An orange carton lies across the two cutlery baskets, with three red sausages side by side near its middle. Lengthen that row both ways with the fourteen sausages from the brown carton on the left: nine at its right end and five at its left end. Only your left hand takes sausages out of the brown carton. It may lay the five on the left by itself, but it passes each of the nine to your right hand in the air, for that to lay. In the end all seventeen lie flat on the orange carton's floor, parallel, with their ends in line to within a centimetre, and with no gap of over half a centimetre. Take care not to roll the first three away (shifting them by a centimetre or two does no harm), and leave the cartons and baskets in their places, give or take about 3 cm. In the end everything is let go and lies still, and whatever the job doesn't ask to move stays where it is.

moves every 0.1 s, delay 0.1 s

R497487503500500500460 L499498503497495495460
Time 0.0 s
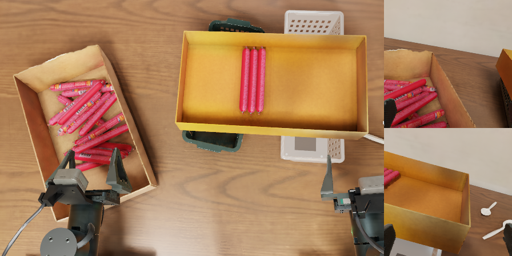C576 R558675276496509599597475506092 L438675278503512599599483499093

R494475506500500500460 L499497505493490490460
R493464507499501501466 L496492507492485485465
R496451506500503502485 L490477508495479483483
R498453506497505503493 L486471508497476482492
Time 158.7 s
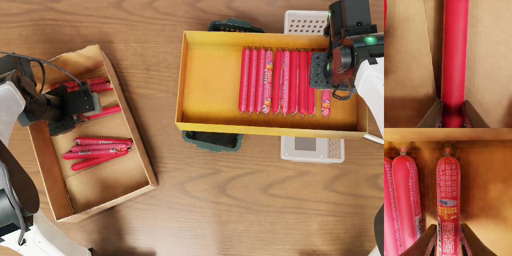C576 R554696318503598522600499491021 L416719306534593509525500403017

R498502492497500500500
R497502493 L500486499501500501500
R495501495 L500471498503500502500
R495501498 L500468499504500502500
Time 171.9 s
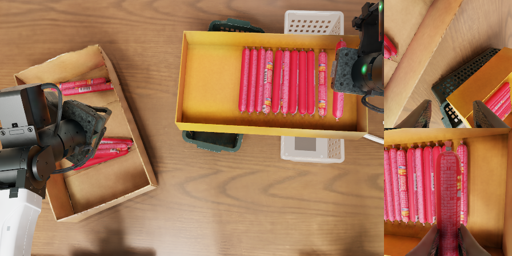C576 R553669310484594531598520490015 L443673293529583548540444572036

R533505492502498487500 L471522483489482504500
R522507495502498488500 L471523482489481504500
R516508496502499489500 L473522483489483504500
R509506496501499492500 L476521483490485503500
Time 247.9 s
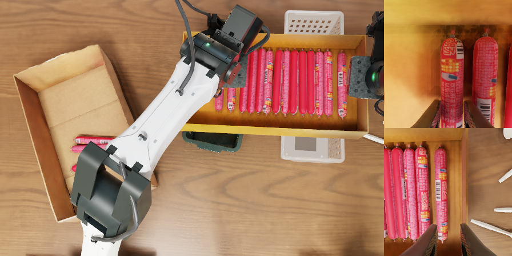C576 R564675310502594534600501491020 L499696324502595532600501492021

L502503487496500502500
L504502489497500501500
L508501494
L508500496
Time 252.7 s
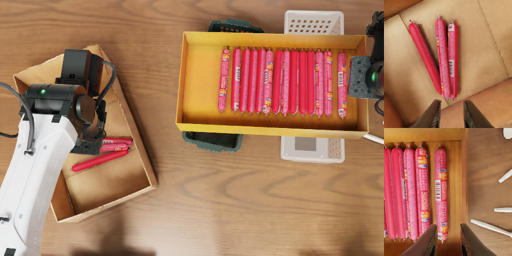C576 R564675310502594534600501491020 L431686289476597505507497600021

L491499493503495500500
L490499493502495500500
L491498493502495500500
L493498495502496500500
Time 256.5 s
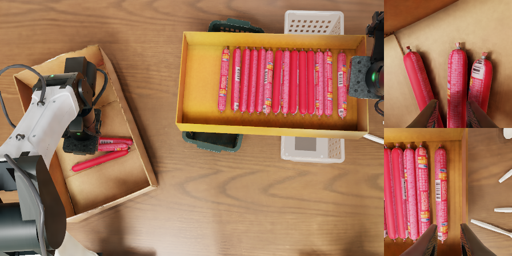C576 R564675310502594534600501491020 L419713286475594477500524597025

L500499503
L500499503
L501499503
L501498503
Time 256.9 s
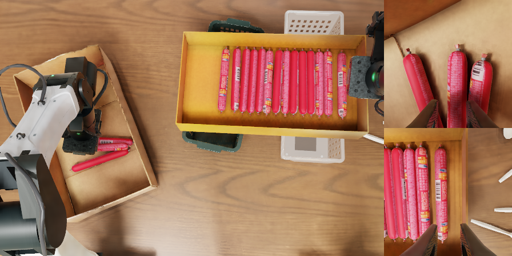C576 R564675310502594534600501491020 L419713287475594477500524597025

L501499502
hold
hold
hold
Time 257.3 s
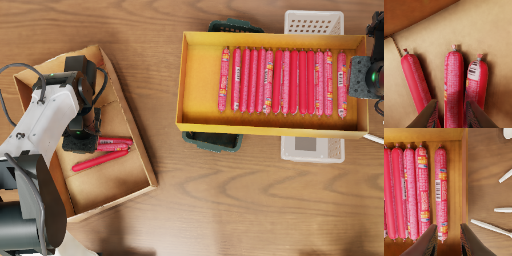C576 R564675310502594534600501491020 L419713287475594477500523597025

L500501497
L500503495499500500500
L501506494
L501508494498500499500
L501510491497500499500
L502512490496500499500
L502513490497500499500
L502513489497500499500
L502511489497500499500
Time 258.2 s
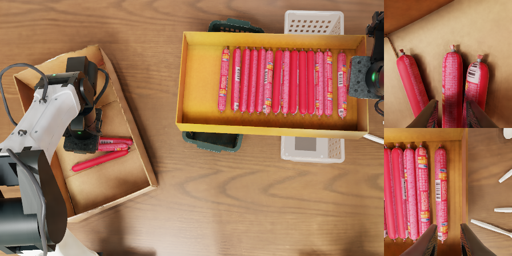C576 R564675310502594534600501491020 L419714287475594477500524597025

L503511489497500499500
L503510489497500499500
L502510490497500499500
L502510490497499499500
L502510490497500499500
L502510490497500499500
L502510490497500499500
L502507492498500499500
L501503494500500499500
L501500496501500499500
L500497498502500500500
L501493499
L501489499503500500500
L501491499502500500500
L501493498501500499500
L501493498
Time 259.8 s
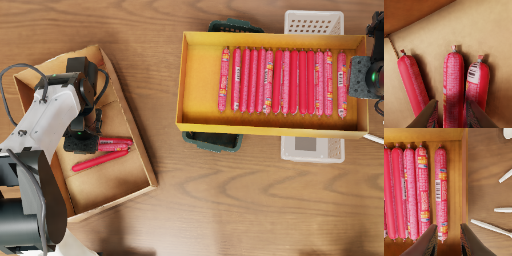C576 R564675310502594534600501491020 L419714287474594476500524597025

L501493499
L501493500
L501493500
L501494501
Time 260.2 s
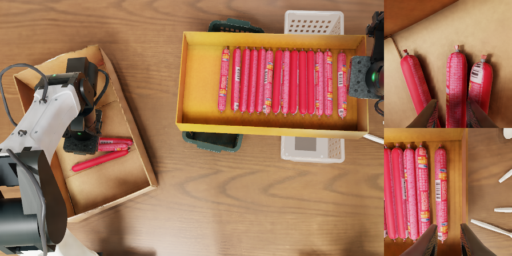C576 R564675310502594534600501491020 L419714286475594476500525597025

L501495501
L501497500
hold
hold
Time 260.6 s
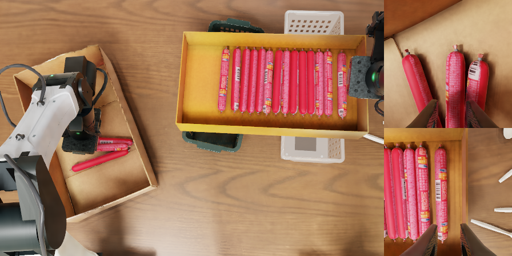C576 R564675310502594534600501491020 L419712287475594478501523597025

hold
hold
hold
L500501499500499500494
L500501499500500500494
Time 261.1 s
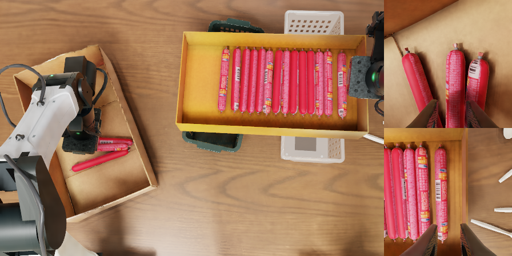C576 R564675310502594534600501491020 L419712287475594478501523597024

hold
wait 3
L500504498
L501506497499500500500
L501508497
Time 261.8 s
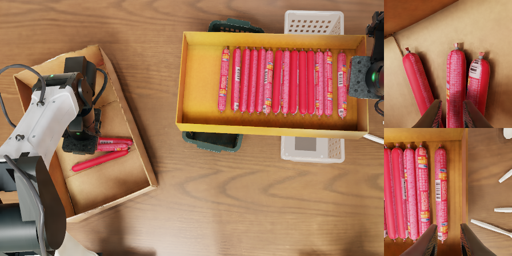C576 R564675310502594534600501491020 L419713287475594477501524597020

L501509497498500500500
L501511497
L501512496
L501514495496500500500
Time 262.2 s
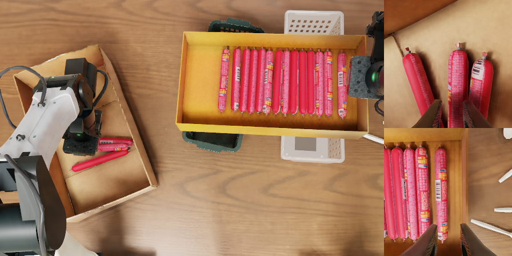C576 R564675310502594534600501491020 L419714286475594478501523597020

L502515494496500500500
L501514496496500500500
L501513495496500500500
L501512495496500500500
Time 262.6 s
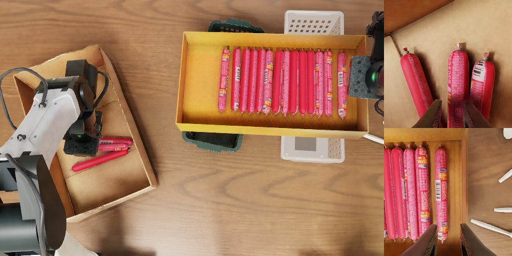C576 R564675310502594534600501491020 L419714286475594478501523597020

L502512495496500500500
L502512495496500500500
L501512495496500500500
L501511494496499500500
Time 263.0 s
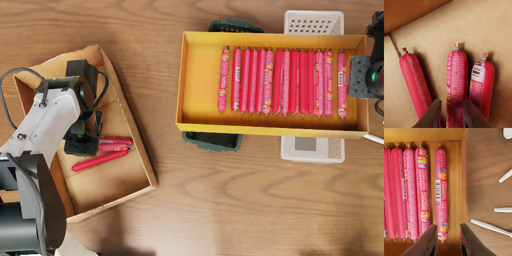C576 R564675310502594534600501491020 L419715286475594478501523597020

L501510494496499500500
L501506496497499500500
hold
hold
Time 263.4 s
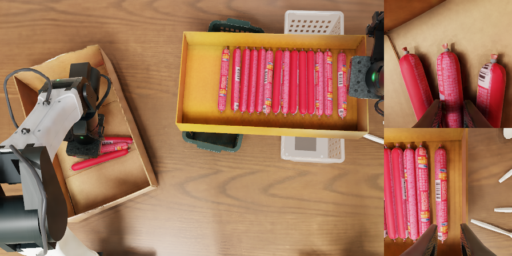C576 R564675310502594534600501491020 L419718285475594475501526596020

hold
hold
hold
hold
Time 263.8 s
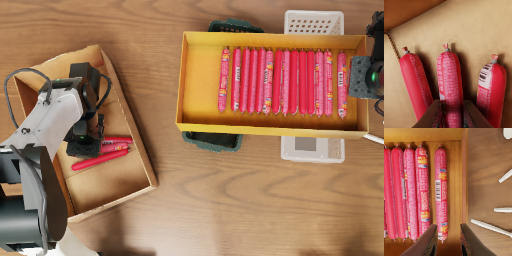C576 R564675310502594534600501491020 L419718285475594475500526596020

hold
hold
hold
hold
L500499502
L500499502
L500499502
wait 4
L500500500500501500491
L500500500500501500491
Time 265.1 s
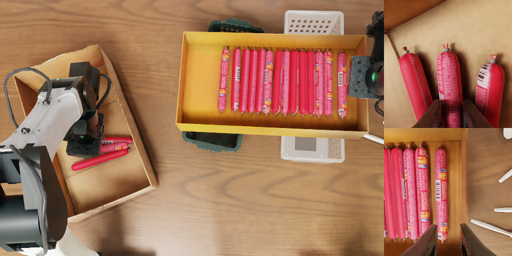C576 R564675310502594534600501491020 L419717285475594475500526597019

L500500500500501500493
L500501500500501500494
L500501500500501500494
L500501500500501500504
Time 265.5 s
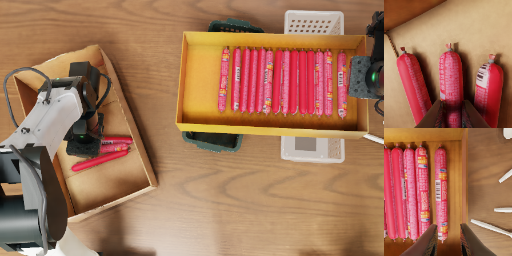C576 R564675310502594534600501491020 L419717285475594475500526597017

hold
L499484503505501501500
L498468506510500501500
L497445508511500501500
L496428508511500501500
L500431513510506501500
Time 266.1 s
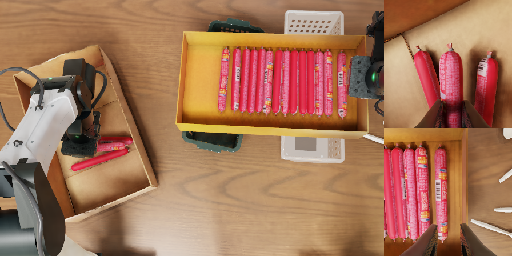C576 R564675310502594534600501491020 L419708285475594478500523597017

L504439515509513501500
L511452514506520501500
L517459515505524501500
L523465517506526501500
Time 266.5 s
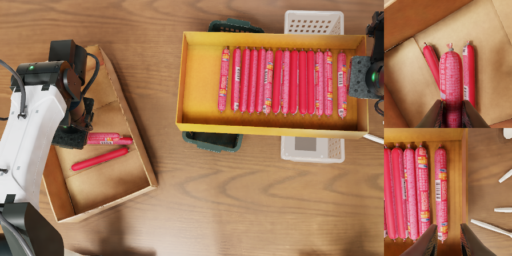C576 R564675310502594534600501491020 L422692289474596487513517598017

L525469517506527501500
L527471516506527501500
L528472516505527501500
L528472516505527501500
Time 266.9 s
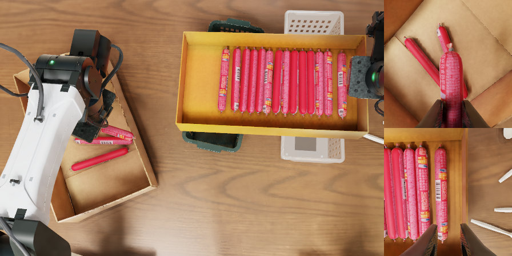C576 R564675310502594534600501491020 L433686294473596497540514590017

L528473517506527501500
L528474516505526501500
L529475516505526500500
L529476517505527500500
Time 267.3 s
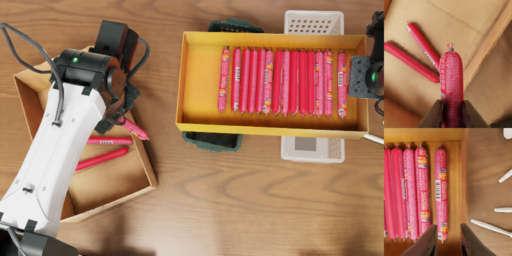C576 R564675310502594534600501491020 L444680299475596509564510576017

L530480516504527500500
L532483517503527500500
L533487518502527499500
L535492518502528499500
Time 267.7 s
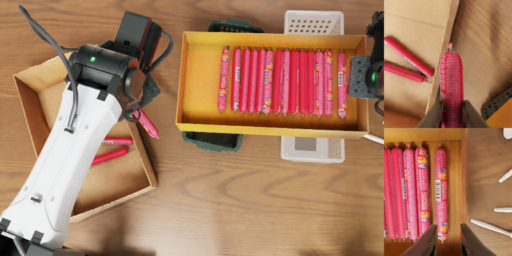C576 R564675310502594534600501491020 L455674304479596519583507555017

L536494518502528498500
L537495519503528498500
L537497519503528498500
L536498518502527498500
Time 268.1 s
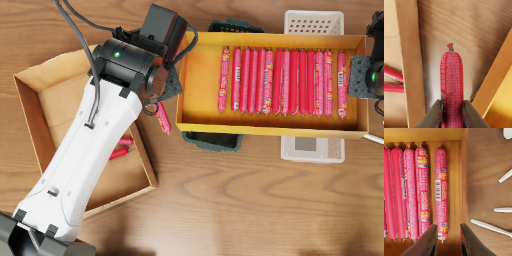C576 R564675310502594534600501491020 L466674309487596526595505530017

L533499516502525498500
L527498513502520497500
L522497511501516498500
L520496510501512498500
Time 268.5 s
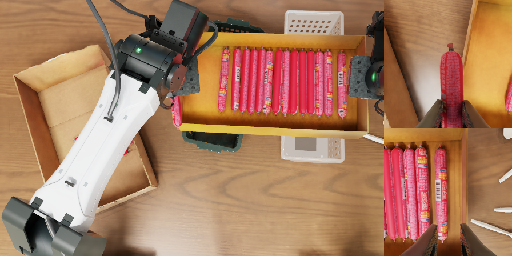C576 R564675310502594534600501491020 L476675313495596529600504507017

L518496510502509498500
L515497507501507498500
L513496507501505498500
L512495507502504497500
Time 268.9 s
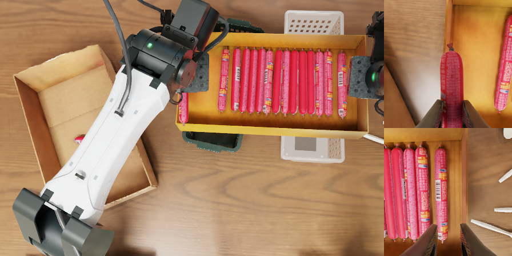C576 R564675310502594534600501491020 L481675315498596530600503498017

L511496506501504498500
L511496506501504498500
L511497506501504498500
L507497504501503498500
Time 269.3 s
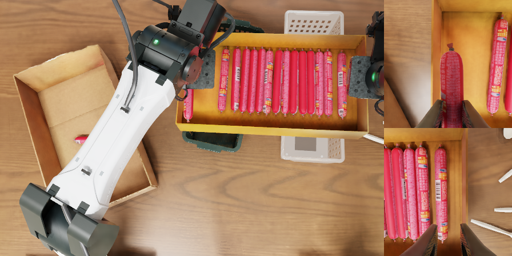C576 R564675310502594534600501491020 L484675317499595530600503494017

L505496503
L503495503
L503495503
L503495503
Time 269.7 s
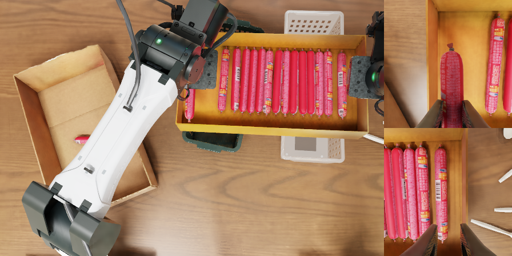C576 R564675310502594534600501491020 L484675317500595530600503493017

L503495503
L503497502
L501498502
hold
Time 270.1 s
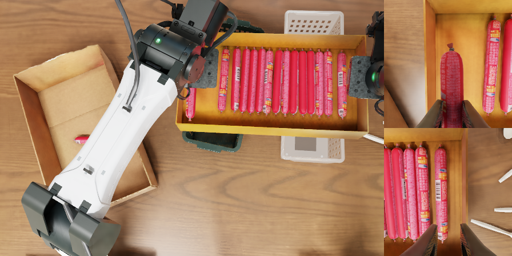C576 R564675310502594534600501491020 L485674317501595530600501492017

hold
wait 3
L509507510502500499500
L518514520505500497500
L519518521505499497500
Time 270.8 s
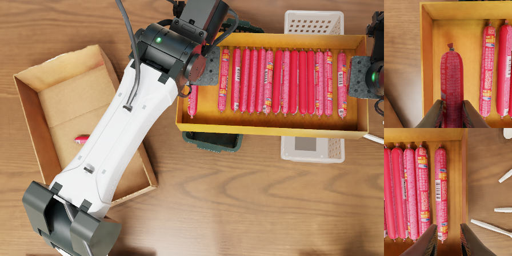C576 R564675310502594534600501491020 L487675320503594534600499492017

L516527513500499500500
L512530509
L510531508498498501500
L506522505
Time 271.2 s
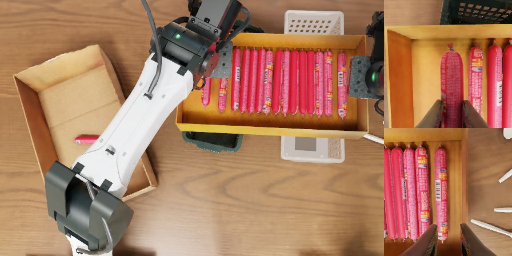C576 R564675310502594534600501491020 L493683326505593536600498490017

L502518501497498501500
L501518499497498502500
L501519499497498502500
L501517499497498502500
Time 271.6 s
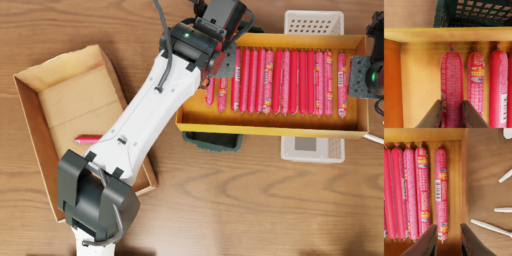C576 R564675310502594534600501491020 L494688327505594534600499490017

L501514498498498502500
L501512499498498501500
L501512499498498501500
L501513499498498501500
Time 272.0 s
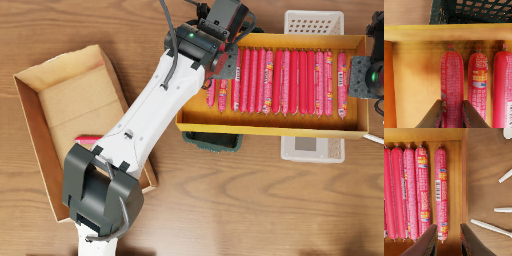C576 R564675310502594534600501491020 L494692327504594533600500490017

L501512499498498501500
L501509498
L501506498
L501503498
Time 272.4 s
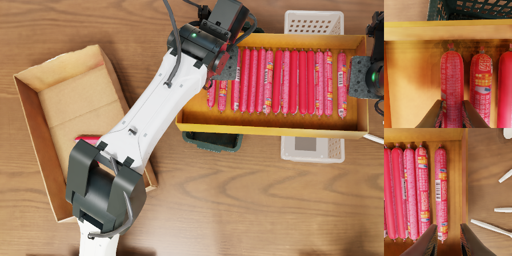C576 R564675310502594534600501491020 L494694328503595531600500490017

L501503498
L501503498
L501503498
L500503499
L499502499
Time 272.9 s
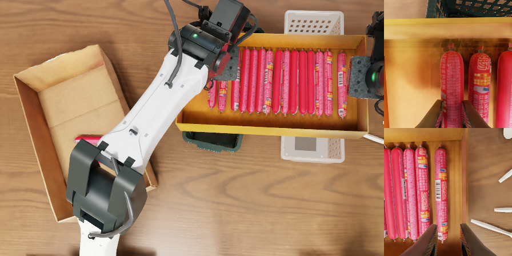C576 R564675310502594534600501491020 L495695327503595531600500491017

L498501500
L498501500
L499500500
L498500500500500501514
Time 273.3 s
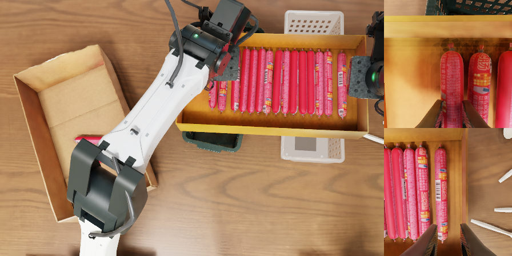C576 R564675310502594534600501491020 L495695327503595531600500492017

hold
L499500500500500501496
L500501499500500500491
hold
